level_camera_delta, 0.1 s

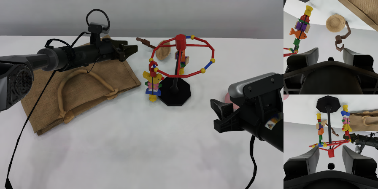R 176 451 270, -34 55 76, -92 -5 -38, 44. L -55 568 556, 80 30 51, -59 38 71, 53. Camera 698, -2 84 54, 100 2 0

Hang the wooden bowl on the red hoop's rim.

R500500500500500500501 L496503514498497492501
